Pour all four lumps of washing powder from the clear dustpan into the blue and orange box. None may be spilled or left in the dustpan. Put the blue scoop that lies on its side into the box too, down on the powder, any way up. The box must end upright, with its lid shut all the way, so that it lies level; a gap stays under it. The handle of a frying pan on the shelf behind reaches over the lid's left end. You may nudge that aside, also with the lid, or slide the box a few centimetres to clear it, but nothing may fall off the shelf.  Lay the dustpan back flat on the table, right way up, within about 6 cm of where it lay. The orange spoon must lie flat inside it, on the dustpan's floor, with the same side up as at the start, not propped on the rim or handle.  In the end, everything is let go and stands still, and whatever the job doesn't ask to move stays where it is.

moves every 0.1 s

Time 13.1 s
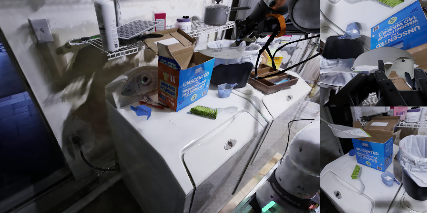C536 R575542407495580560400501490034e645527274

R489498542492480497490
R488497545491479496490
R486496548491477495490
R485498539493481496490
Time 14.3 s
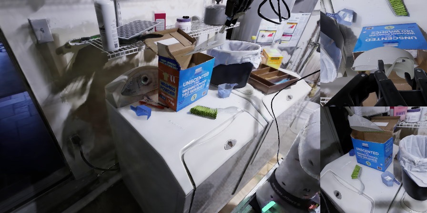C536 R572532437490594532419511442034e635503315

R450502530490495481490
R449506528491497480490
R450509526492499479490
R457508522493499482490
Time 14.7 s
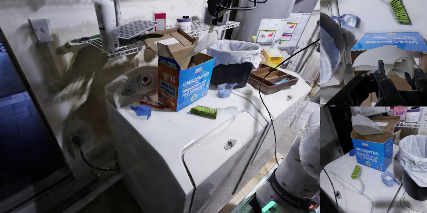C536 R560532444509597522424521439034e615499332

R453511522494501481490
R453514522495502480490
R454515521495502480490
R462514517497502485490
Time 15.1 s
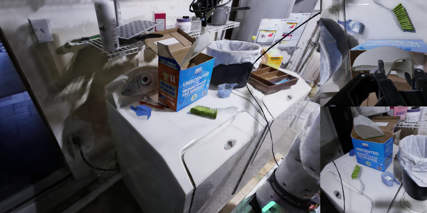C536 R552533447524596516427529438034e600501343

R464514516498502487490
R469512513499503489490
R470510511499503490490
R471510510499502491490
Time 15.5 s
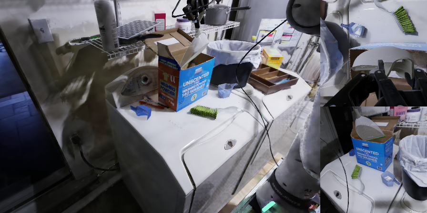C536 R545536450535593512429534438034e588506352

R473511509500502491490
R474511509500501492490
R476512508500501492490
R476511508500501493490
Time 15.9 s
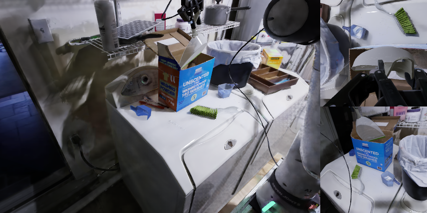C536 R542536451539591510429537439033e582510357

R477511508500500493490
R479511507500500494490
R482511507501499495490
R486510506501498496490
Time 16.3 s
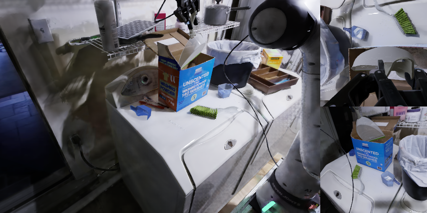C536 R539537452543590508430539440033e577515361

R488509505501498497490
R489508503500498497490
R490508503500498497490
R490509503500498497490
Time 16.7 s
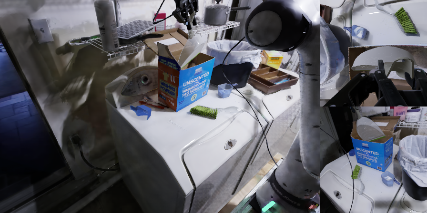C536 R537538452544590509431540440033e575516362

R493507503
R496504501
hold
R502498500
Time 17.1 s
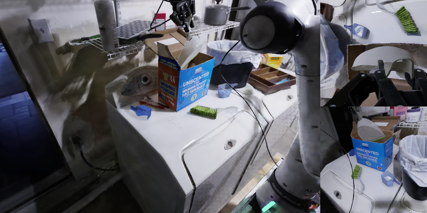C536 R535540453546589509432541439033e573518363

R502497499
R502498499
R502499499
R502500499
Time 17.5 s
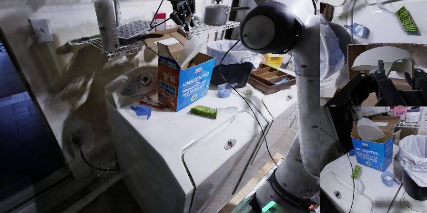C536 R535539453545589510432541439033e573518363

R502500500
R502500500
hold
hold
hold
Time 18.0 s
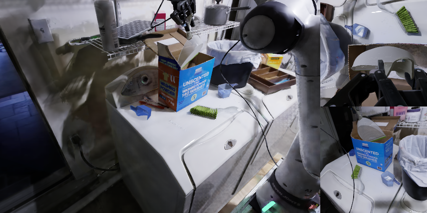C536 R536539453545589510432541439033e574517363

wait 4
R500501499
R500502499
R505499498501499503490
R509496497502499506490
R518489495503497511490
R526485493505496516490
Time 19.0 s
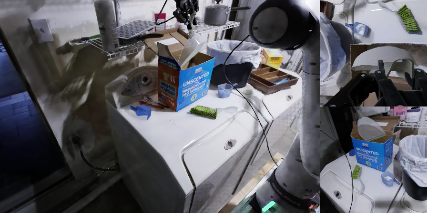C536 R538537454543590511432540439033e577514361

R534483488506495521490
R539484483506494524490
R530492482504495520490
R530499477505497521490
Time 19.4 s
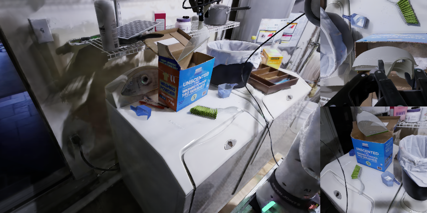C536 R550529452523595519427530439033e598502346

R528505476506498522490
R530511473508500525490
R533514468509503527490
R523513471507503521490
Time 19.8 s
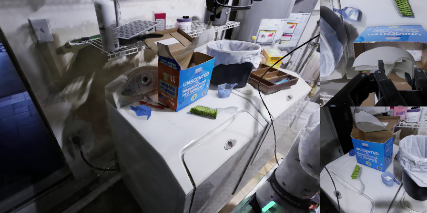C536 R561529447503596526422519440033e616499331

R520515467507505521490
R516516466508507521490
R515518464510512521490
R515519461511515519490
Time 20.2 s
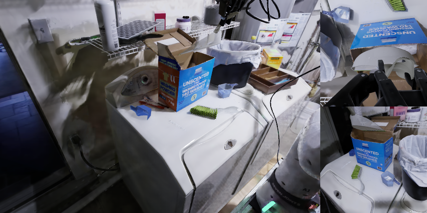C536 R568533438489594533416509447033e633502315

R511518456512519515490
R507517454513522511490
R504517455513525508490
R504517458514527506490
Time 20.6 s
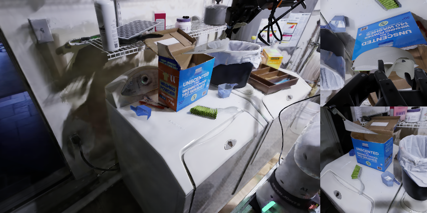C536 R570537426486590542407503462033e642509299

R504516460514528504490
R504515461514528503490
R501513461514528502490
R499511461515528502490
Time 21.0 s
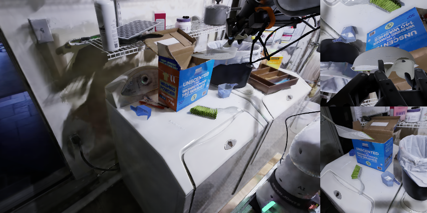C536 R570543412496585553401503488033e642518283

R500506474512521501490
R499507474511520501490
R497508472510522500490
R496507477508519500490
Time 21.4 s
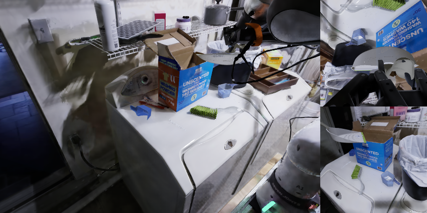C536 R569547402507579561400503508033e639525272

R492511474507518500490
R489516472506518501490
R488517472505517501490
R484521472504516501490
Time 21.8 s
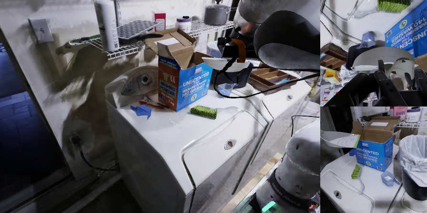C536 R565553392520574564404503526033e635530267

R481524473504515501490
R479527474503515501490
R484520482502512501490
R481521484502511501490
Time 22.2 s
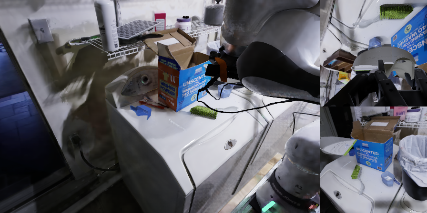C536 R561560384528572563407503538033e631532264

R476523484501511501490
R471529481501512501490
R474523486500510501490
R470524487499510501490
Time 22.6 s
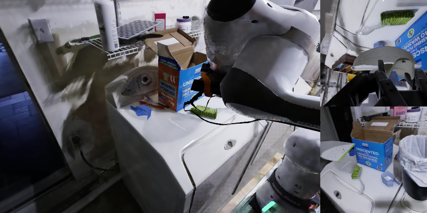C536 R556568380533570563411502545033e627532262

R466524487498510502490
R459528485498511502490
R464522487498509501490
R462523487497509501490
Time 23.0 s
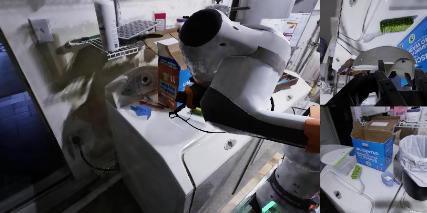C536 R549576376538570561415501553033e619530263

R460525486497509502490
R456529484497510502490
R462524486497508502490
R460524485496508501490
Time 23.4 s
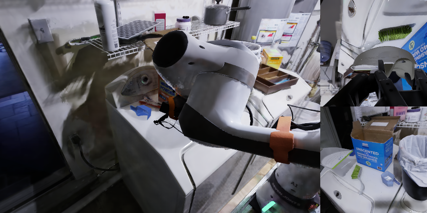C536 R541584373542569559419500558033e610527264

R457524484496507502490
R452527482496507502490
R459522485496506502490
R458521484496505502490
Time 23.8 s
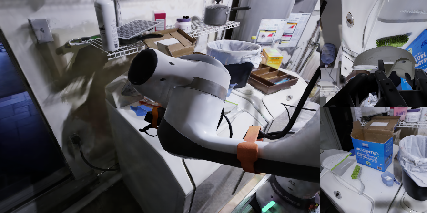C536 R532591370545569557421501562033e601525267

R455521483495504503490
R450523481495504503490
R457518483495503503490
R456517483495503503490
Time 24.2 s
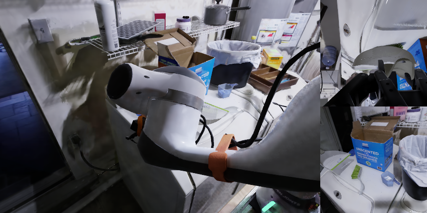C536 R522597368546569556422501563033e592525269

R454518482495502503490
R449520480495501503490
R456516482496501503490
R455516482496501503490
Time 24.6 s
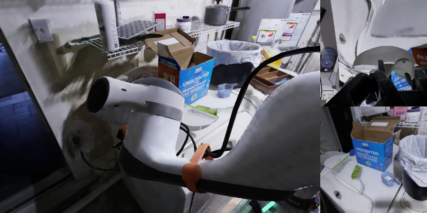C536 R512603365545569556422501562033e584527271

R454518481496502503490
R450520479495502503490
R458516482496502503490
R458517484496502503490
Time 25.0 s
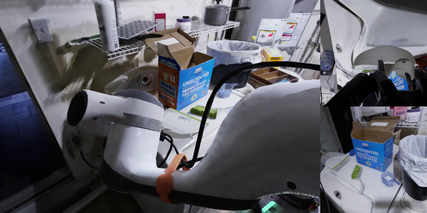C536 R503609362545571555421502561033e577529273

R460517484497502503490
R461518484497502503490
R466515486498502503490
R471514489498502503490
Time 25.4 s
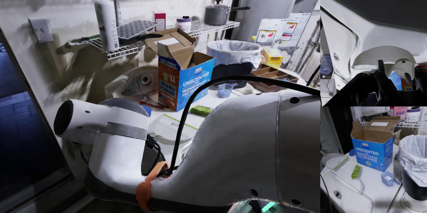C536 R495615359544572553421503561033e570532275

R476513490498502504490
R478512491497502504490
R479510492497502504490
R479508493497502504490
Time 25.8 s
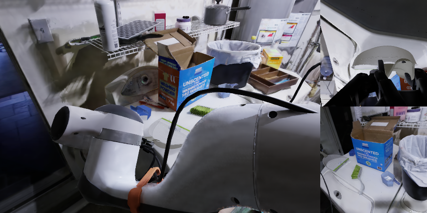C536 R492620358544573552422503562033e567535275

R480507493497502505490
R480507493497501505490
R480507493498501505490
R480507493498501505490
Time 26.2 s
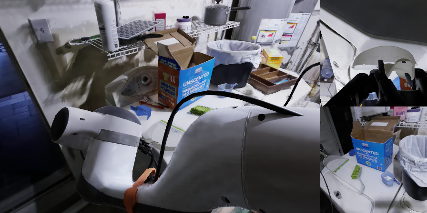C536 R491622358544574551422504563033e565536276

R481505493498501505490
R482502494498500505490
R482500494498500505490
R483500494498500505490
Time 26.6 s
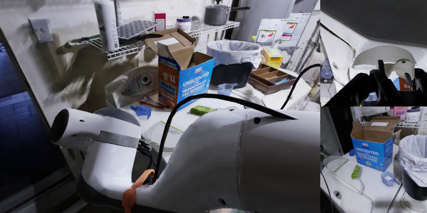C536 R491623358544574551422503563033e565536276

R483500493498500504490
R486500494499501504490
R490500495
R495500497
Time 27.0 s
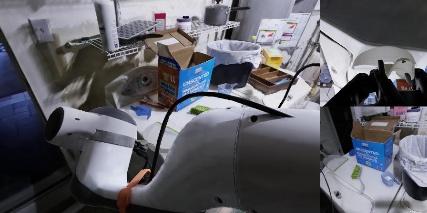C536 R487623357542576550422501563033e564536276

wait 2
R502500499
R502500499
R502500499
R502500499
R502500499
R502500499
R502500499
R502500499
R502500499499500499521
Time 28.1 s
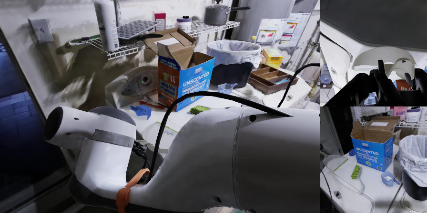C536 R486623357541576550423501563033e564536277

R502500499499500499521
R502500499499500499521
R502500499499500499514
R502500500499500499505
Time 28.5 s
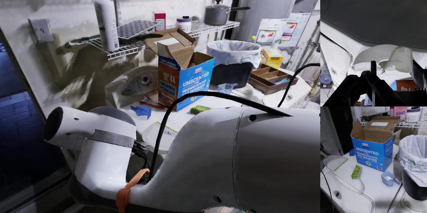C536 R486623357541576550423501563055e564536277

hold
hold
hold
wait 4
R501491501500498500500
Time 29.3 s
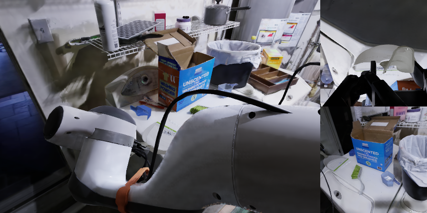C536 R486623356542577549423502563055e564536277

R501484502499497500500
R505474505498494500500
R510465508497491501500
R519463513495486500487
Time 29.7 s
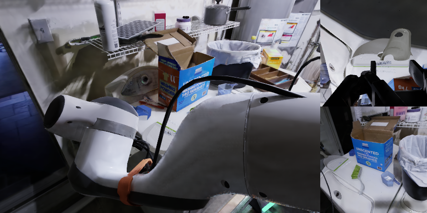C536 R487617358540578549420504559054e567532278

R525466516493482501487
R531476522492478501489
R536486525490476501500
R539494526489474501500
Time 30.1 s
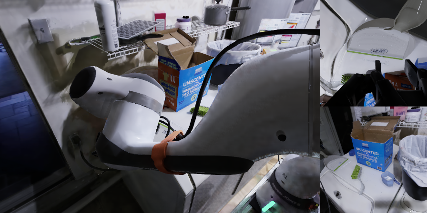C536 R495609365530582549410508542042e578522279

R540497527489473501500
R539498526489473501500
R537498526489473501500
R534496526489473502500
